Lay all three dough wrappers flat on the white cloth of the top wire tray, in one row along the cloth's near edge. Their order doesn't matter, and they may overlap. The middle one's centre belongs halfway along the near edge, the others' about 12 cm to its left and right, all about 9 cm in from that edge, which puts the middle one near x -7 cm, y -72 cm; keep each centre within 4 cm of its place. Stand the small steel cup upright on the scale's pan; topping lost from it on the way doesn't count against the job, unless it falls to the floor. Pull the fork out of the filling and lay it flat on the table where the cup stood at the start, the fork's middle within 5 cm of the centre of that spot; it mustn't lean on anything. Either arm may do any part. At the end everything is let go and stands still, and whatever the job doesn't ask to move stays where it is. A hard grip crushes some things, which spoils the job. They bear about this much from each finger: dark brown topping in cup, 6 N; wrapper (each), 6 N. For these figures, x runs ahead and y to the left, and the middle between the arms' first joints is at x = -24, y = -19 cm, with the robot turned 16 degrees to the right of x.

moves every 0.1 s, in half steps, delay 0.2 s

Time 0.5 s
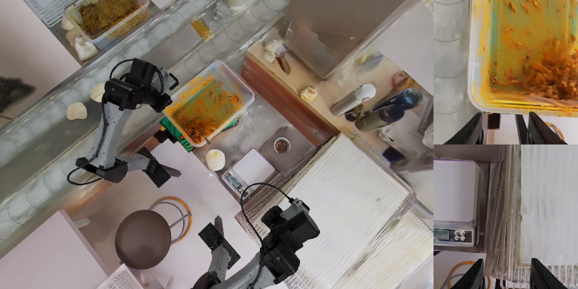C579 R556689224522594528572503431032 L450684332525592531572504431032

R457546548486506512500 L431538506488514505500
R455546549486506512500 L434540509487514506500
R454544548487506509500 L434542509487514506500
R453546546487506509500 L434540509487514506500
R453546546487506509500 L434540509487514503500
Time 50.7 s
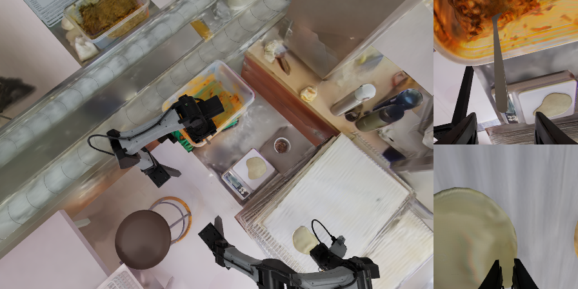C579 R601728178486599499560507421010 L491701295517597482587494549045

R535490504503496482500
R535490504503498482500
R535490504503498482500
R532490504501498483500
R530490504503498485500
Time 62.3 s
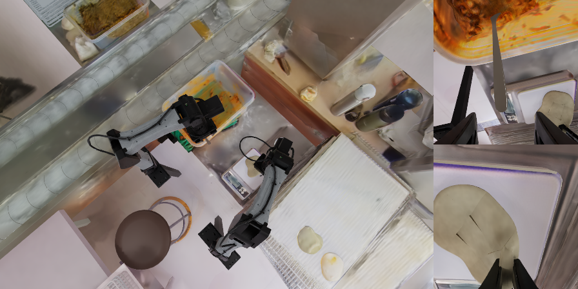C579 R553731263494600495573501432010 L491700295517597482587494549045

R501486504
R501492504
R503498503
hold
hold
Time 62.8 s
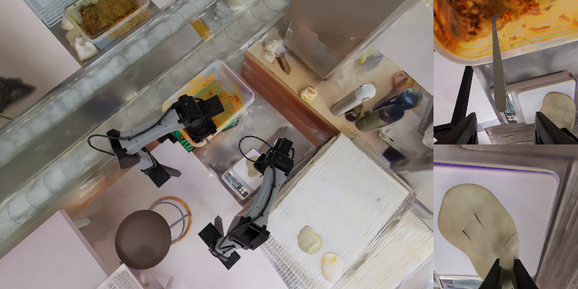C579 R553729263495600498573502432010 L491700295517597482587494549045

hold
R495462504509500495500
R489420509516500491500
R485382513526500488500
R482362513532502485500
R488370489529506485500
R494384468524510488500
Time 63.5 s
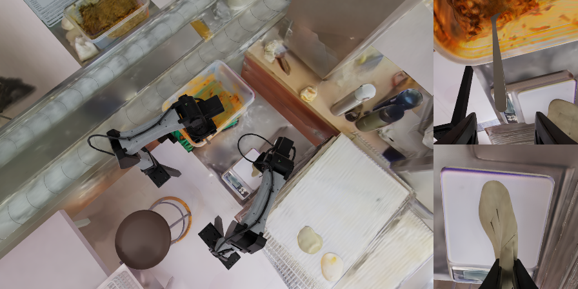C579 R552717266500600507574505432010 L491700295517597482587494549045

R507424444513516494500
R521452429507520496500
R531486420500522500500
R536510413495524504500
R534522417493522504500
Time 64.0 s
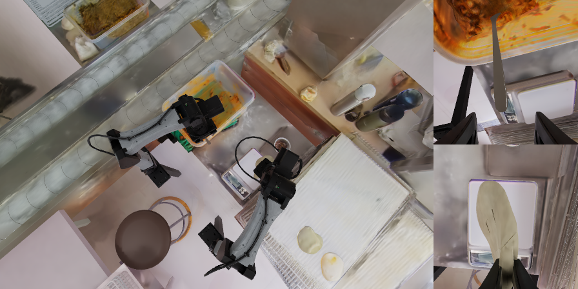C579 R551696259509597523570510429010 L491700295517597482587494549045

R534524423493520504500
R535524425493518504500
R537524426493516504500
R540532426491510505500
R539540429487506506500
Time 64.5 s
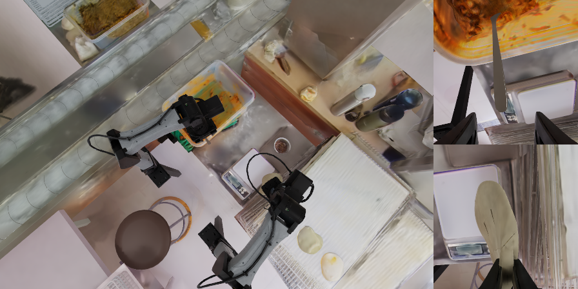C579 R556697242510598518557509419010 L491700295517597482587494549045

R540548434485500507500
R541552438484496509500
R541556438485494510500
R544558438486494512500
R546564440486492512500
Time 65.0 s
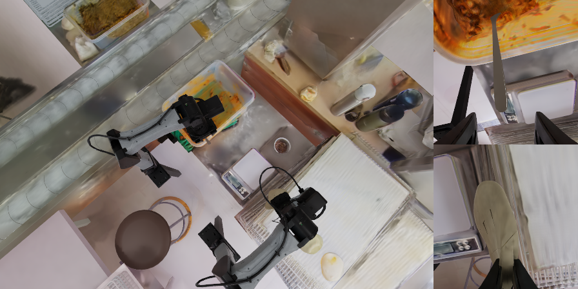C579 R563702228507599511551505414010 L491700295517597482587494549045

R548568443489492512500
R547572444489492512500
R545580442487492516500
R545586442487490519500
R542580445489490518500
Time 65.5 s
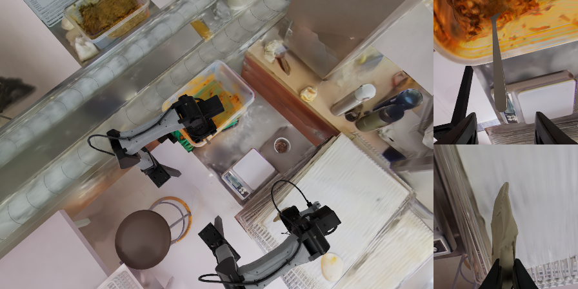C579 R571708215504600505550503414010 L491700295517597482587494549045

R531562460492492512500
R525556468495492510500
R521554472497492508500
R519556473495494510500
R518556474495496510500
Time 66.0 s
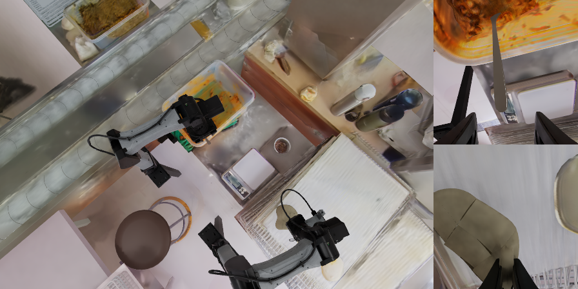C579 R578716206498600501551502414010 L491700295517597482587494549045

R514552480497496508500
R510548481497496508500
R508546482497496508500
R510546484497496508500
R508548482497498508500
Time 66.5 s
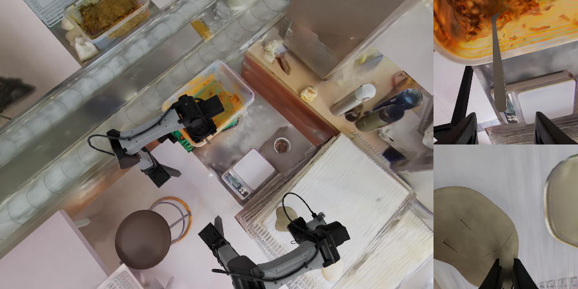C579 R580721202497600501552502415010 L491700295517597482587494549045

R508548482497498508500
R505544485497498508500
R504538489498498507500
R502534490498498507500
R501532492497498508500
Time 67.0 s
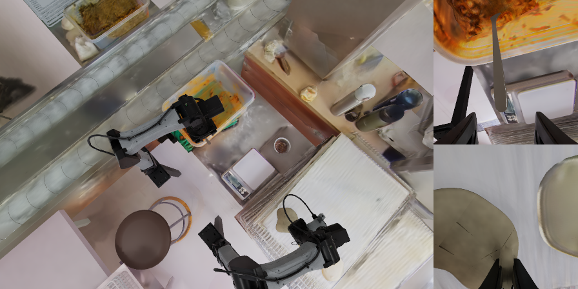C579 R581723201497600501553502415010 L491700295517597482587494549045

R501530492497498508500
R499530490497498508500
R499526490498500507500
R499518493
R500506497
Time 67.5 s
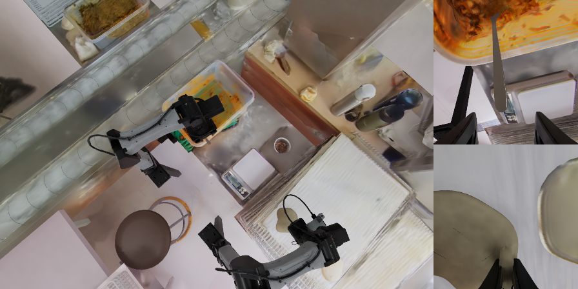C579 R581726200495600500553503415010 L491700295517597482587494549045

hold
hold
hold
R498500501500500500518
R498500501500500500518
R498500501500500500512
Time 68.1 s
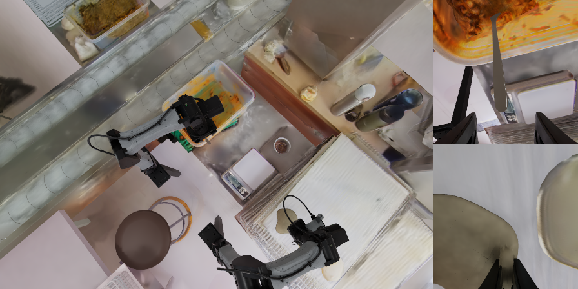C579 R581727200494600500553503415013 L491700295517597482587494549045

hold
hold
hold
R498454501500500497500
R498408501500500494500
R499392527505498488500
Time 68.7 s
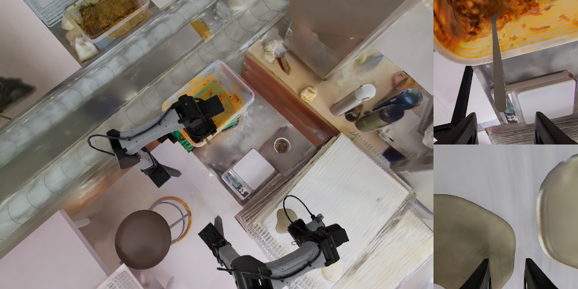C579 R581727200494600500553503415027 L491700295517597482587494549045

R493402551507498486500
R478446572509496489540
R472470584511496491540
R479482586512500487540
R488484590515502484532
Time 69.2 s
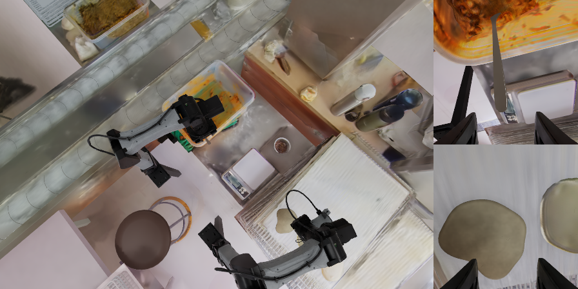C579 R582715208500600502557501418056 L491700295517597482587494549045

R492486592518502482523
R496484593520502480508
R499486594520502480500
R499482596521502479500
R501484597520500477500
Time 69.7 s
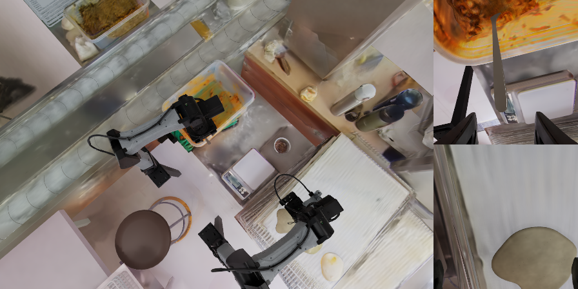C579 R579716226506600507560502420097 L491700295517597482587494549045

R501488597519500479500
R503490595519502479500
R504494597518502482500
R507500597517502483500
R507504597517502483500
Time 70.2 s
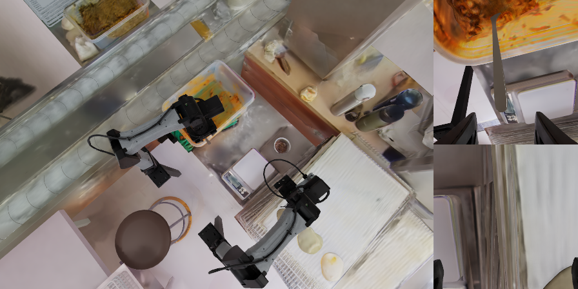C579 R577716242515598516564503423097 L491700295517597482587494549045

R510500600517502480500
R511492601520502477500
R511492604520500477500
R513492607522500476500
R515494606524500476500
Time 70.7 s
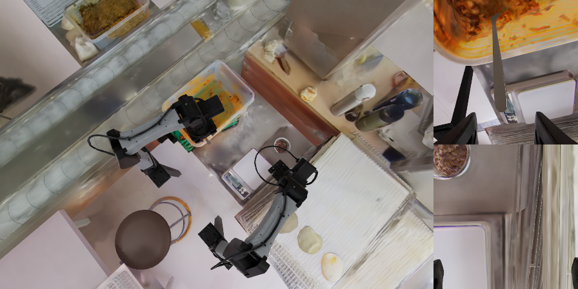C579 R575720259521595522567503426097 L491700295517597482587494549045

R516496608526502475500
R518488579524504479500
R516496571523502480500
R514504562521502479500
R513514560520502480500
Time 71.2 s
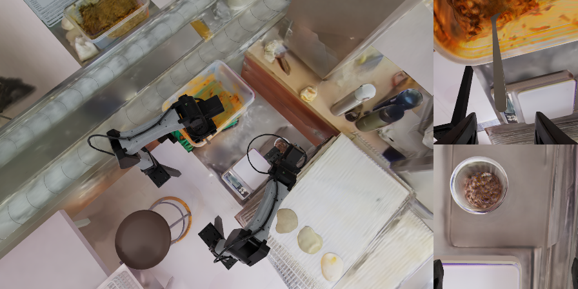C579 R575724274529591530569502428097 L491700295517597482587494549045

R509510550517502486500
R511504546517502486500
R513500539517502486500
R510500539515502487500
R507500539515502490500
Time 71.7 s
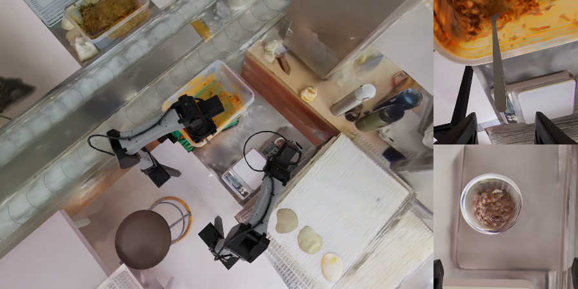C579 R575729280534587536570502429097 L491700295517597482587494549045

R507500536515502490500
R506502534515502490500
R506502532512502490500
R505500533512502490500
R506496529512502492500
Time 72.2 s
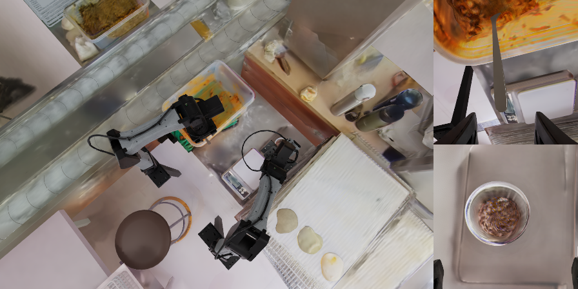C579 R575732284537584539571502429097 L491700295517597482587494549045

R507492523512502492500
R506490519510502494500
R504490517509502495500
R506488516509502495500
R504486517509502495500
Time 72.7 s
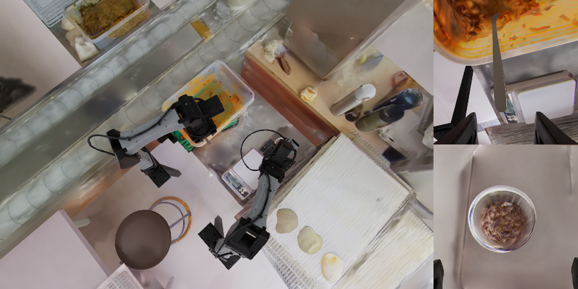C579 R575733285538583541571502430097 L491700295517597482587494549045

R505488515506502495500
R502492511
R502496506
R503498503
hold
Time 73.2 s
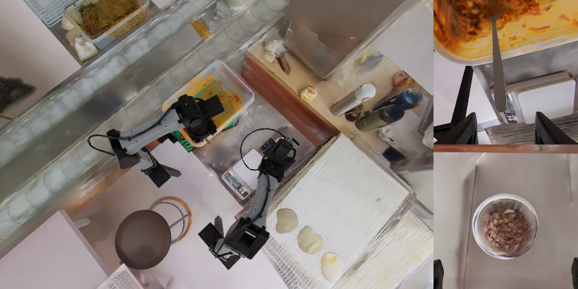C579 R576732287541581543571502429097 L491700295517597482587494549045

hold
hold
R501496502
R501496502
R501496502
R501496502
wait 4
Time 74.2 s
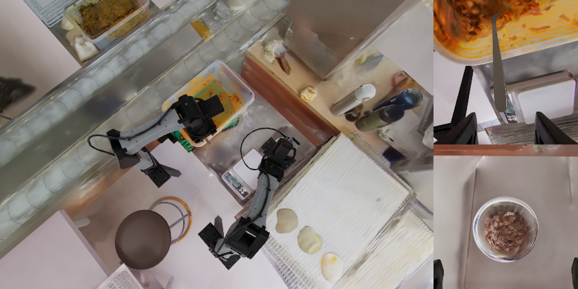C579 R576731288541580543570502429097 L491700295517597482587494549045

hold
R508524506500494500500
R516546515500490500500
R524564524501484502500 L502522493498498507500
R528570529501482502500 L504544489495496515500
R533560529503484500500 L505562485492494518500
R534546534506486498500 L507572483492494518500
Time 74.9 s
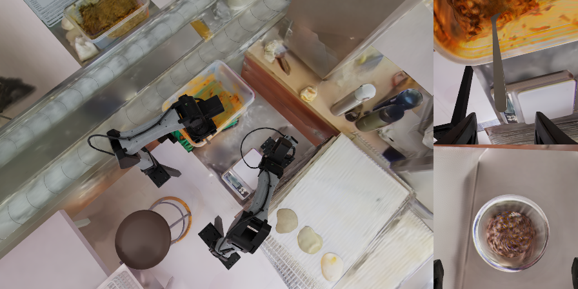C579 R577739290538581544573502432097 L491701295516597482587494549045

R531528539509488495500 L508564485496496511500
R528520539509492495500 L509552489
R521508527507494496473 L510534494503498500462
R514500517506496498473 L509520498503498500462
R511494506504496499484 L507508499503498497480
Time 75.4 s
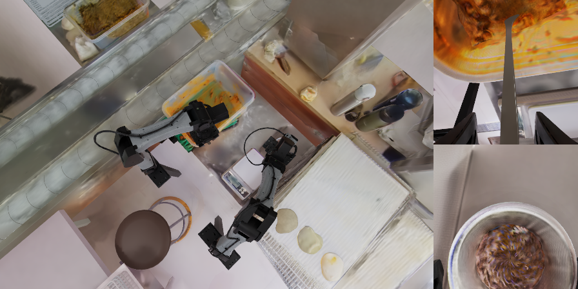C579 R582750295536582545576502435091 L491712293508597477586505551036

R508494503504496499492 L500506497501498502494
R508492503504498499492 L499506496501500502495
R508492503504498499492 L499506496501500502495
R503464500 L504494486
R499434498 L509480477
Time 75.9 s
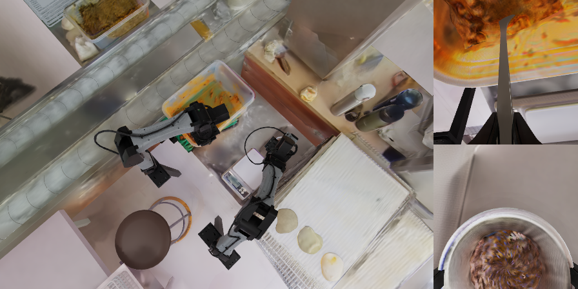C579 R583751296536582546577502436078 L492713293509597479586503552013

R495422497 L512474474
R489392494 L520456465496500495490
R485364489 L525444455495498494490
R487380490505498496490 L525434455501500492490
R488410492505498496490 L520432459506502489490
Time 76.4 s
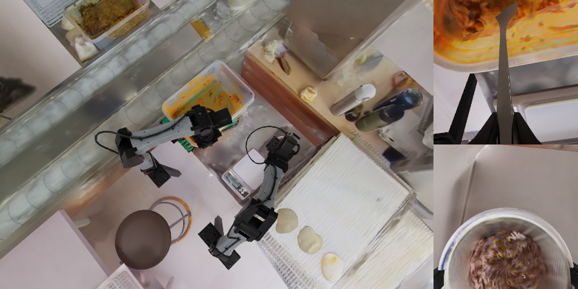C579 R583744295535582545577502436078 L495709289509598483586501551013

R488450489 L514442470508502491490
R487478488 L510446481515504487490
R489480491 L506446489519508486490
R489476494 L503446497524508485490
R493474495 L501454504519504486490
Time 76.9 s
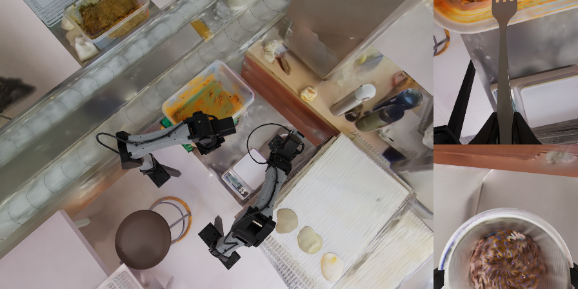C579 R583735295536581546577502437078 L498701284512599490588495548013

R496474498 L498458513519502489490
R499480498 L497460515519502489490
R500490500 L498458513522504489490
L496456511524506488490
R500508500 L498454513524506488490
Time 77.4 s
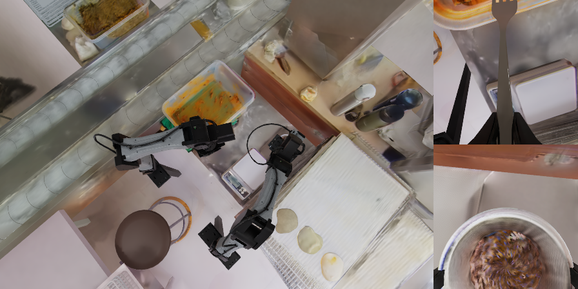C579 R583732294536580547577502437078 L498698283515599498589488544013

R498508501 L499458514519504489490
R498508501 L499464514515502490490
R498508501 L498472513511502491490
R498508501 L497474508508502491490
R498508501 L498474507506502492490
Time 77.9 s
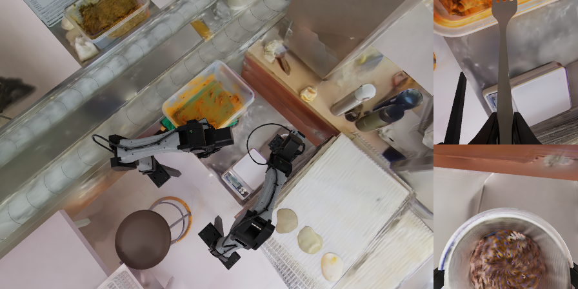C579 R583731294536580547577502437078 L498695284517598506589482541013

R498506501 L498476507506502492490
R500506500 L500480506505502493490
R498506501 L501486504
R500506500 L501492502
R500506500
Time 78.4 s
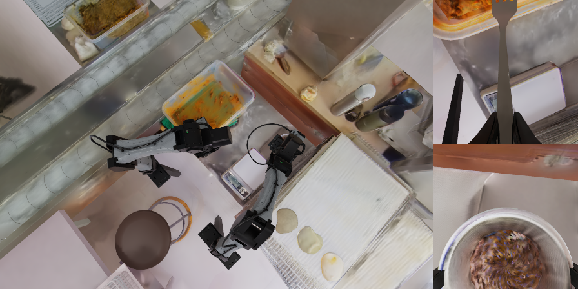C579 R583731294536580547577502437078 L497693285520598508589478540013

R500506500
R500506500
R500506500
R500506500
R479504481 L513502510507514502490
R459504464 L526506518512528505490
R438498450 L536510527518542506490
R437464454507502496490 L543518529519548510490
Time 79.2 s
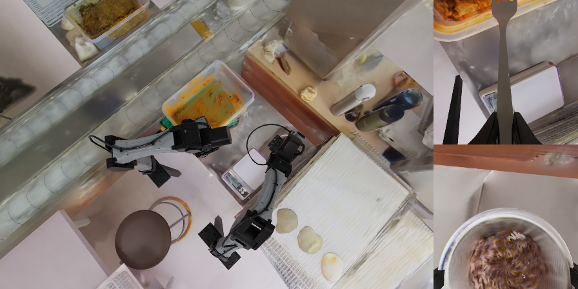C579 R581734293535582546578502437078 L498691285522597509590476536013

R446440465515502493490 L544524533520550511490
R452438465516506491490 L547520536522550510490
R452452460515506493490 L547518536523552509490
R448466455510506494490 L547516536523552509490
R447470454509506495490 L548518538523552509490
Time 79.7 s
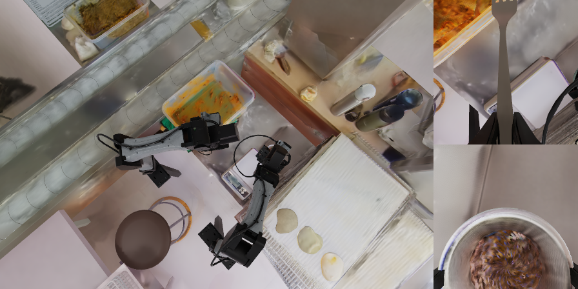C579 R566734281533583545579502439078 L505693290522597514597478503013

R448468455509506495490 L548518538523552509490
R448466455509506495490 L550520539523552509490
R450468454509508495490 L550520539523552509490
R452484454509508495490 L551520538524552506490
R456500456507508496490 L553520537524552506490
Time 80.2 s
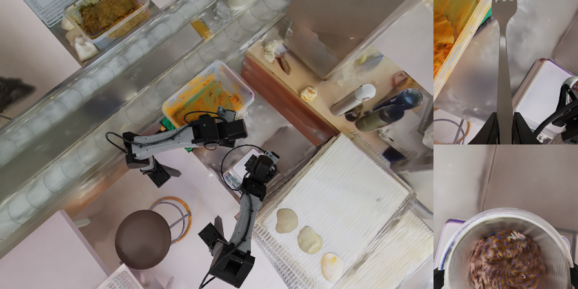C579 R553732271533582546580502440078 L512695296523595519594484469013

R475518471506508498490 L555522537522554504490
R495526488507508496490 L560524536521554503490
R507518502509508495490 L563526536520554501490
R509514508509508495490 L564528532520554499490
R511506509507506496490 L569528528519556497490
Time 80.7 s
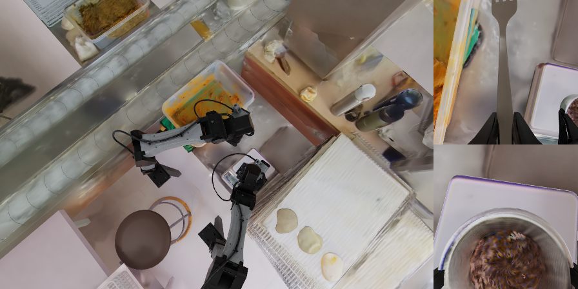C579 R546737264533583546579502439078 L518697301526594523581492442013

R509502508506506498490 L571530524515556495490
R507498505506504498521 L574540521512556495490
R505498503503504497521 L575546520510558494490
R504500499502504499516 L578548514508558491490
R505502496 L580552510506560489490
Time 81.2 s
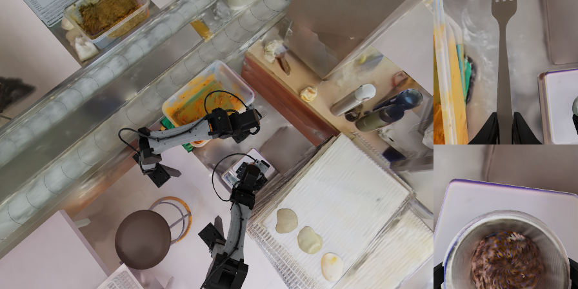C579 R547738265535581548579503438089 L527701307534591524558499419013

R495476485 L573554505504554489490
R486448478 L567556501499548490490
R480422470 L562554499499544490490
R482424476 L551542498497534490490
R494422468498506501500 L551544498497534490490
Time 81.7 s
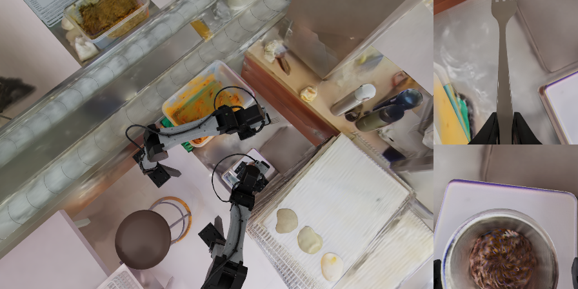C579 R546734263535581547578502438097 L538708310544588516529503404013

R499432453492510507500 L553546497495534488490
R503432442488512508500 L556550497495536488490
R517430430488518510500 L562556499495542488490
R529438420483524514500 L567556498494548487490
R525460428483522514500 L561542497495540485490
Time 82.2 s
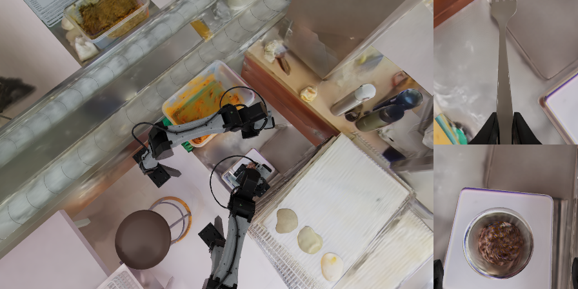C579 R545721259536581547576503435097 L544713310549587508512503401013

R523466425482518516500 L566538496496542483490
R521466421483516517500 L567536495494546481490
R518468432486512515500 L561530495494540481490
R519460433489510515500 L559548494494540484490
R519460431489506515500 L555560490494542487490
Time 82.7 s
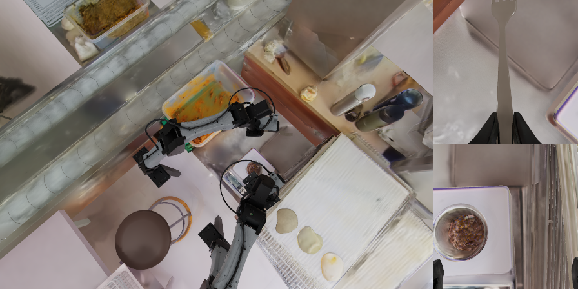C579 R553712246537587533563503423097 L555722312554584495487503401013

R516464442490502513500 L549548489494536487490
R520464438489500512500 L542560488492534491490
R519466433489498515500 L537566484492532494490
R512472447490496513500 L534552487492524494490
R520472443490496513500 L525568483492522499490
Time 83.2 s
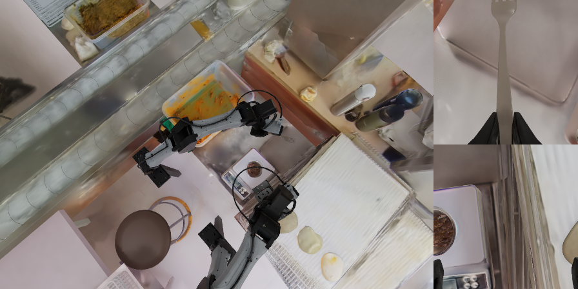C579 R559706237535590528558503419097 L562730311554583486470504405013

R520474441489494515500 L520578480491520502490
R514480451490494513500 L518566482490516501490
R517474446490494513500 L516574478490514501490
R515472444490492516500 L514578477490514501490
R511476454492492515500 L516562478490512498490
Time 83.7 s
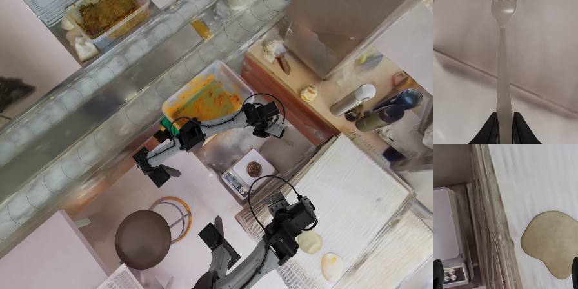C579 R567700225532592523554502416097 L566742312552584482461505408013

R515474447492494515500 L516560481490510498490
R511476443492494518500 L514554483490508495490
R509478455495494515500 L514540483489506494490
R512476447495494515500 L513534481489506494490
R511474446494494518500 L509532479489506496490
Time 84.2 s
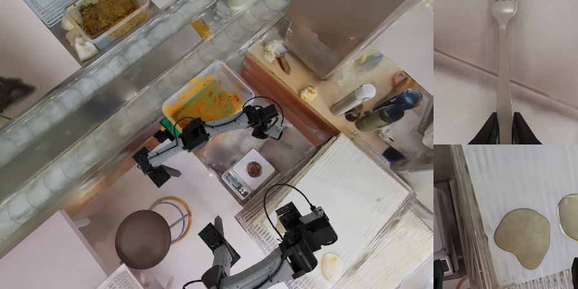C579 R575695216528594519552501415097 L566749312550585482459505409013

R506476458496492517500 L506530479487506498490
R495488473496492514500 L504530478487506498522
R474502491498490513500 L504530478487506498522
R472502498499492511500 L501530480489506499517
R479500500501494510500 L500526484491504502500
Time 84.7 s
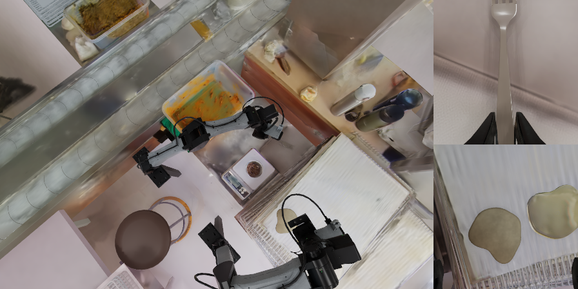C579 R580691207524596515551501414097 L567750311552583480458505409033

R479498500502494509500 L498518491
R484498500502496506500 L499508496
R490496501 L496508498
R496496501 L496508498
R500496500 L497476500
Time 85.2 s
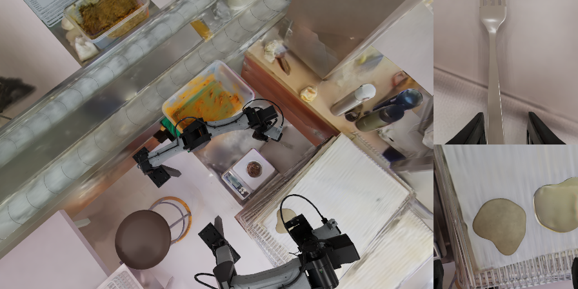C579 R577691208520597516553503416097 L568752309553582476456502410033

L497446500501500502500
L494426500
L489402502503496500500
L482386507504492499500
L478382508506490498500
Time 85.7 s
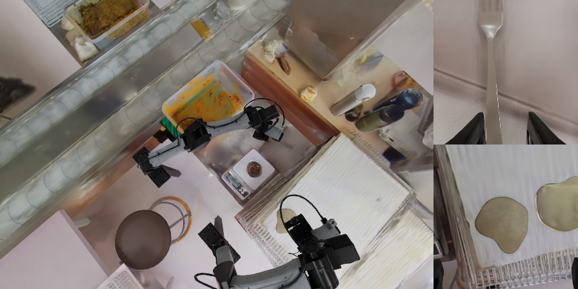C579 R577691208520597517554504416097 L568749309551582475456500410033

L465370514509484498500
L459350522513480497500
L456348525514478498500
L453354528514476498500
L447374527514474501500
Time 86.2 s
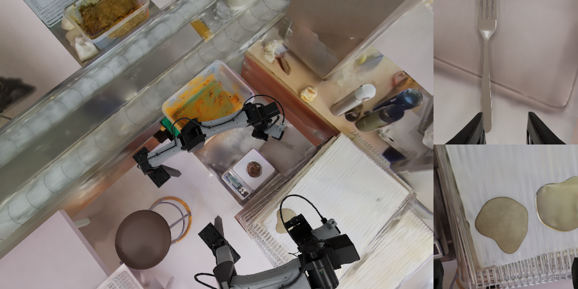C579 R577691208520597517554504416097 L563737308549584477459498409033

L445384529514474504500
L454404526513478502500
L457410527511480501500
L461412528513480500500
L464406529513482497500
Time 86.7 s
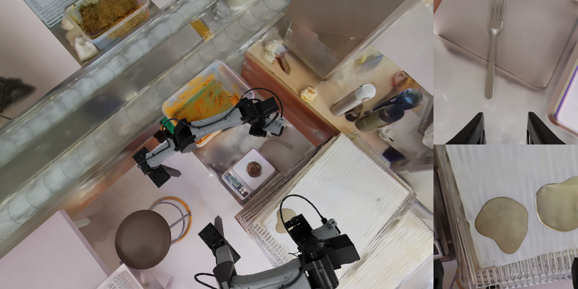C579 R577691208520597517554503416097 L556723309546587485469500405033

L467400529513482494500
L471400528513484491500
L473404526513486491500
L474410528513486491500
L474414528513486491500
